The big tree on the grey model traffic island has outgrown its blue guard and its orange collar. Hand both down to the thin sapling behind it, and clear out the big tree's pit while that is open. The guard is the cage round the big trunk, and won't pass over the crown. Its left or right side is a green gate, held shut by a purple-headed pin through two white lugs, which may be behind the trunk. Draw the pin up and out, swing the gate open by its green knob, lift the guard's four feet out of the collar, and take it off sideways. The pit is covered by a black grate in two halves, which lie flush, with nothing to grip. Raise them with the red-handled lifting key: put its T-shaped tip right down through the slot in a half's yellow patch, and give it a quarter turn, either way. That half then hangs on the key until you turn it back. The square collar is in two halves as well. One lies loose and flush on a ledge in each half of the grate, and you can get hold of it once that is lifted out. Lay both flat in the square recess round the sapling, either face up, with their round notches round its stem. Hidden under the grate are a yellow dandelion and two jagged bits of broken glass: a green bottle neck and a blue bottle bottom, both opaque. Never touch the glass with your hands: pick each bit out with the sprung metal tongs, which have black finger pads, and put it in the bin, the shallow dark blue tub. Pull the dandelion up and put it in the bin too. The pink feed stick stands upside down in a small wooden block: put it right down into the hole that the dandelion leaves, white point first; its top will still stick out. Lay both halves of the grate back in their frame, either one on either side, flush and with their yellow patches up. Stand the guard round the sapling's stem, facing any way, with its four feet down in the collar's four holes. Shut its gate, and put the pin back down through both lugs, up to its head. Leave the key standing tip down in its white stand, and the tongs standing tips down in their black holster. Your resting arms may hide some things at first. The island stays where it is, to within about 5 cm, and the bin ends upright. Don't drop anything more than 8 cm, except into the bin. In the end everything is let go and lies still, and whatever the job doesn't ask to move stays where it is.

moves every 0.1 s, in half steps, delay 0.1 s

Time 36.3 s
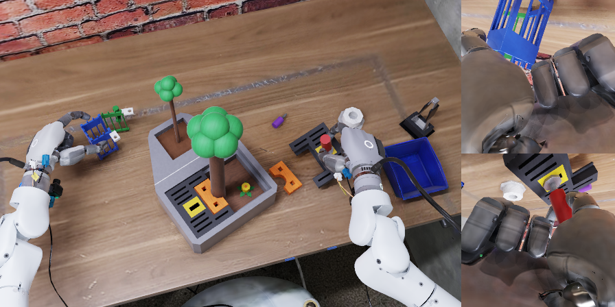C562 R556751387468586540439513422018e614716262 L420755397555574540442499581073e420701259

R520532441484550537490
R516536455489540530490
R512536474493522515490e432508450
R508536488496508505490e460502467
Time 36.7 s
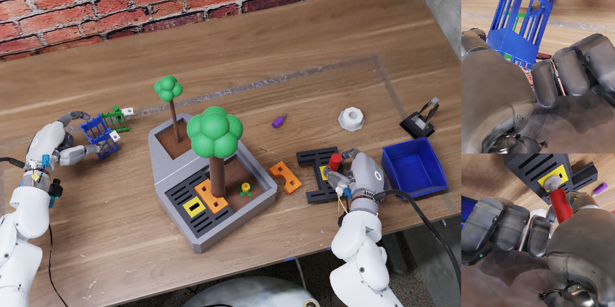C562 R560757377462581544416490446018e595722248 L420755397555574540442499581073e420701259

R503524497
R503512497
hold
hold
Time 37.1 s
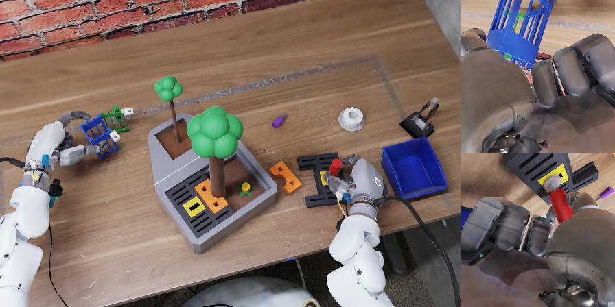C562 R560760376461581544416489447018e592722245 L420755397555574540442499581073e420701259

hold
R496504499
R494506500
R494506498500488500490
R496504499500476500490
R507504496499464498490
R511504497499456498490
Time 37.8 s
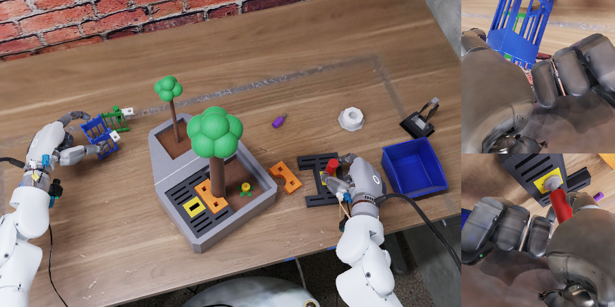C562 R558760377454580538426489434018e601719245 L420755397555574540442499581073e420701259

R516504496501454498490
R520504498501454496490
R521504498499454496490
R521504500499454496490
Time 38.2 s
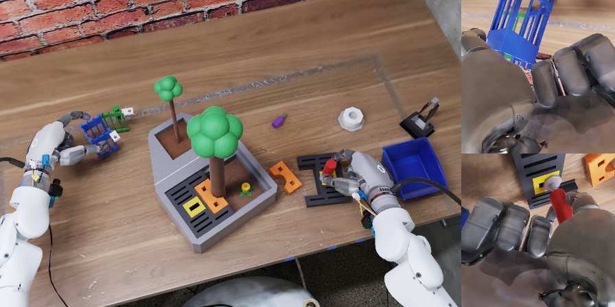C562 R558760376444580520453489412018e618711247 L420755397555574540442499581073e420701259

R520504502501454496490
R520506504501454498490
R520506504499454498490
R519504508501454498490
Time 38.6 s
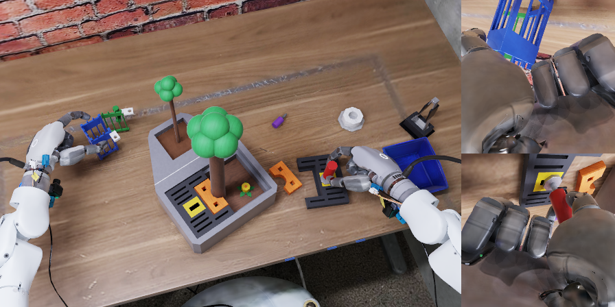C562 R558760375440580500486489402018e629704257 L420755397555574540442499581073e420701259

R516504509501454498490
R516504509501454498490
R512504510501454498490
R510506509501454498490
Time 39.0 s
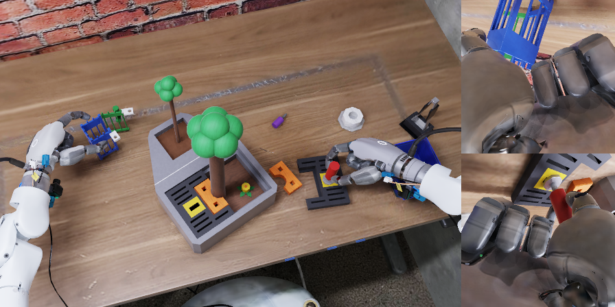C562 R560760375444580480520490402018e632700274 L420755397555574540442499581073e420701259

R507504511501452498490
R507504511499452498490
R507504512499460498490
R506504514501466498490
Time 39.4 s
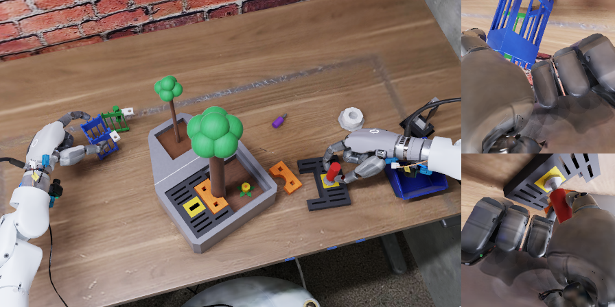C562 R561760375454581463550490414018e627699295 L420755397555574540442499581073e420701259

R503504511501482498490
R503504511
R503504503
R502504501
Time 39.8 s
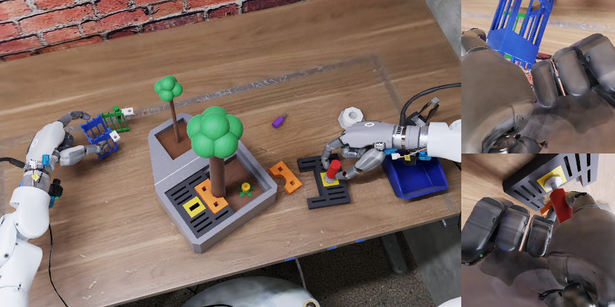C562 R561760376457581460557490419018e621699305 L420755397555574540442499581073e420701259

R502504501
R502504499
R502504499
R502504501
R502504501
R502504499
R502504499
R502504499
R502504499
R502504499498500499525
R502504499498500499525
R502504501498500499519
hold
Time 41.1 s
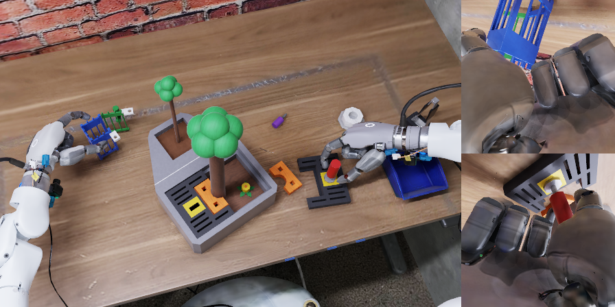C562 R561761376457581459557489418038e621698305 L420755397555574540442499581073e420701259

hold
hold
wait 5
R508484507
R516466515
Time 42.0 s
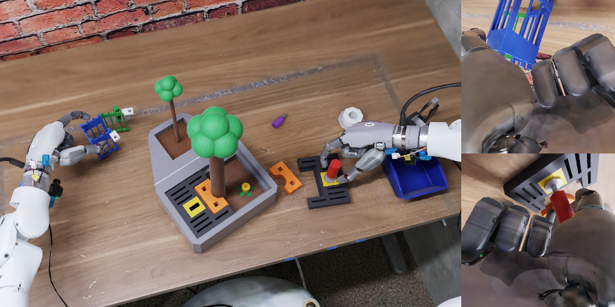C562 R561760376457580459557489419038e622697305 L420755397555574540442499581073e420701259

R528442523504504495500
R535426523504508493500
R519430506504514489500
R500446487503518482500
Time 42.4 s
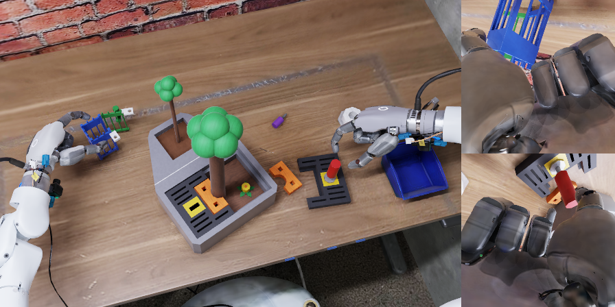C562 R567746382457583464551489414038e630690300 L420755397555574540442499581073e420701259

R453454461505524476500
R419452450506528473500
R385460438506528473500
R369466437507530471500
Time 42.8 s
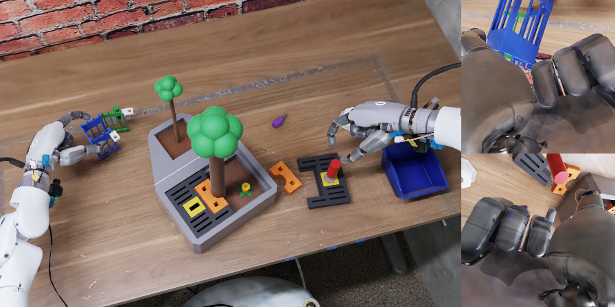C562 R556738378466590475530485406038e641680289 L420755397555574540442499581073e420701259

R357488440506530473500
R351506448508528475500e460530584
R349532454507524477500e418584611
R341544458505522483500e375616627
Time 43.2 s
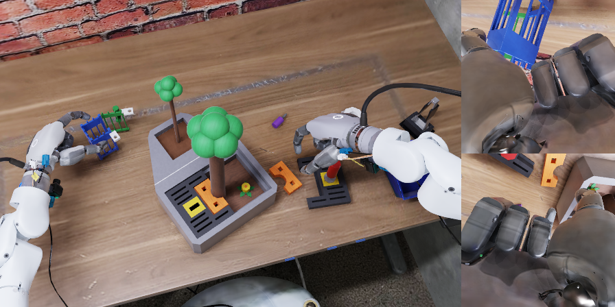C562 R536740371477596484510485402038e637682294 L420755397555574540442499581073e420701259

R343556467505520485500e351616626
R335564464505520485500e327610621
R361562464504512489500e349588592
R390558464500506492500e380564557
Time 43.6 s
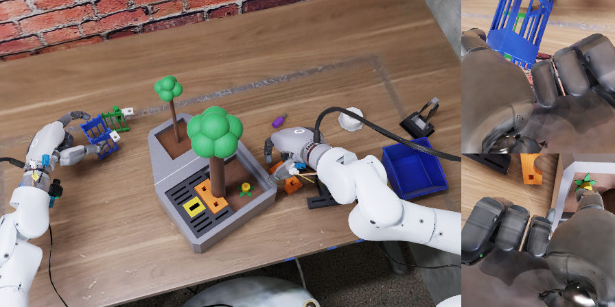C562 R518749370483598489496488401038e621696306 L420755397555574540442499581073e420701259

R436540470e434532526
R486520490
R503500505
R501498504
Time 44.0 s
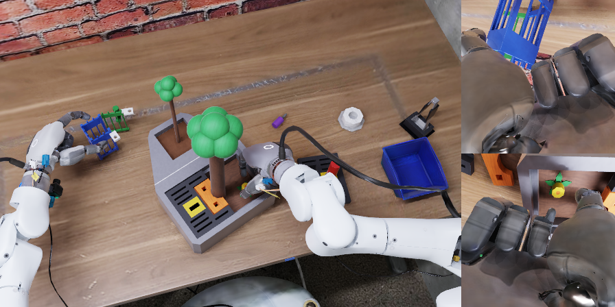C562 R509754366485598488496487401038e610703312 L420755397555574540442499581073e420701259

R501498502
hold
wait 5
R502512501502500499489
R502524499502500499489
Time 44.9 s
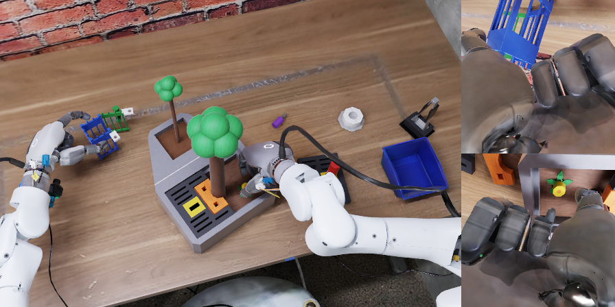C562 R510754367485598489496488401034e610703311 L420755397555574540442499581073e420701259

R504536495499500498495
R502540492e495526467
R501536496e496528465
R504536495
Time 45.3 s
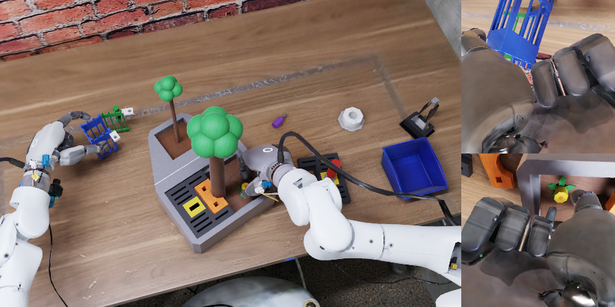C562 R510760366486598489496488401028e609706308 L420755397555574540442499581073e420701259

R504520499
R501508498
hold
hold
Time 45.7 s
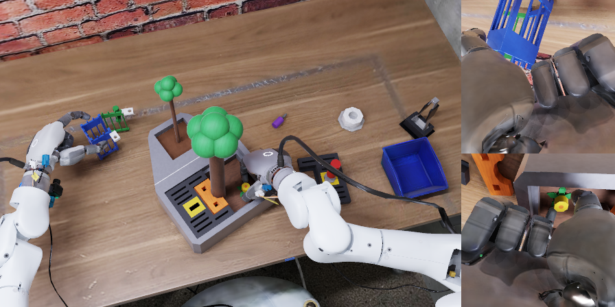C562 R510762366486598489495488401028e609707306 L420755397555574540442499581073e420701259

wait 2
R501502498500500500472
R500502500500500500472
R501502498500500500489
R500500500500500500492
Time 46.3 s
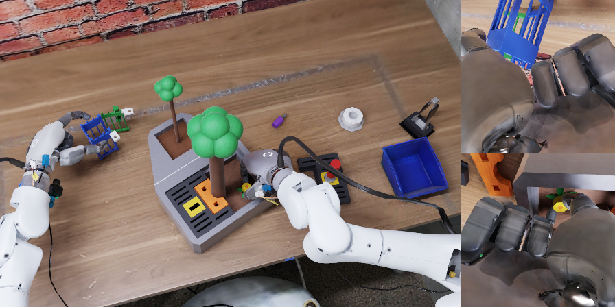C562 R510762366486598489495488401011e609708305 L420755397555574540442499581073e420701259

R500500500499500502492
R500500500499500502492
hold
hold
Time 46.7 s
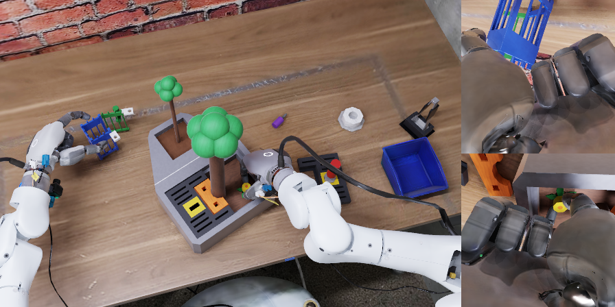C562 R510762366485598489495488401011e609708305 L420755397555574540442499581073e419701259

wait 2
R501490498 L485488489
R500482500 L470476476
R500466500 L471464460
R499456502 L487462448
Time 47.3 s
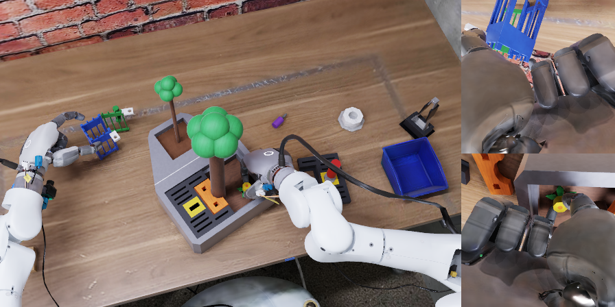C562 R510759366486598488495487401011e610707306 L415750393555573540441499581073e417699253

R498440501e493494515 L533456426498504501500
R497430503e491494516 L569452412
R511432505 L598450405
R527436508 L610456402496506499500
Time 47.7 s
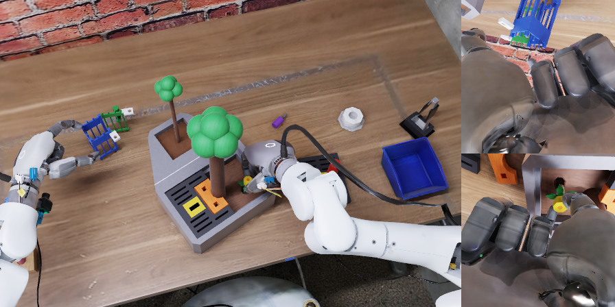C562 R511748365486598488496487401011e612704308 L425739379554574540442499581073e410694236

R571452515499500502492 L613460403494506498500
R605466520499500504492e596460437 L614460407496506501500
R634476526501502504492e612448407 L619464411496506501500
R643482525499502504492 L622466414496506501500
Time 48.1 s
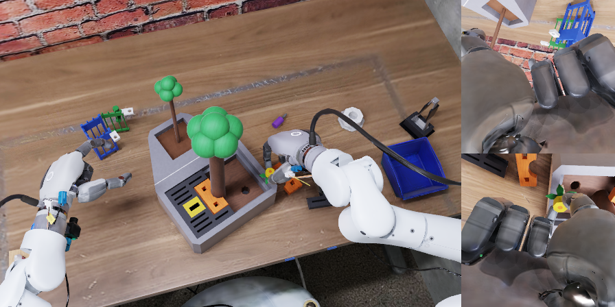C562 R528742367484597484498484401011e625696300 L446730362556575537444501583073e407686221

R652484530499502502492 L627470420496504501500e510496453
R658486530499502504492 L632472425496504499500e520518462
R668494526499502504492 L636476433497504497500
R677500523497502503492e538472388 L638478440496506499500
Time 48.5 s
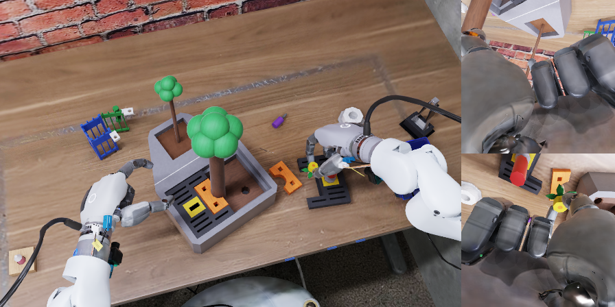C562 R552740370480596482501482402011e639687282 L470725348555576534445502583073e409686215

R680510521495502503492 L644486448495506496500
R669514520493504502492 L647486457497506497500
R658516523493502504492 L654494468497508497500
R652514530494502505492 L661502474497510495500
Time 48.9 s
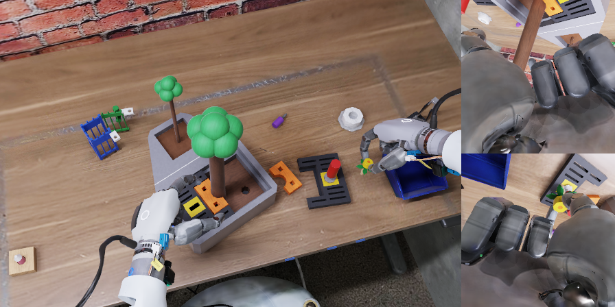C562 R583742373478595477504477403011e643684270 L495724340555577531446504584073e417699223

R639524532495502503492 L662514485495510496500
R622532531495502503492 L662524491493510496500
R575538521 L653536511494508498500e612572591
R538544512 L643544525496508501500e616556573
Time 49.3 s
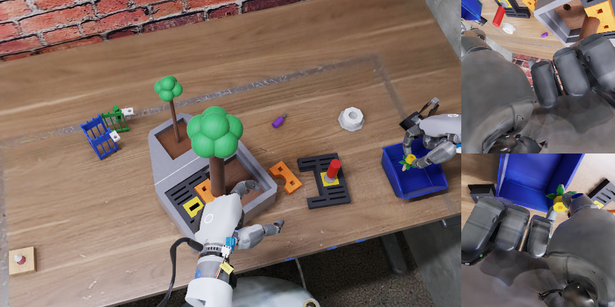C562 R605748378475594475503475403011e644682272 L524728340558577527450507586073e434716240

R510528503 L626560545496506501500
R504510501 L610568565496506501500
L584574586
L565576601
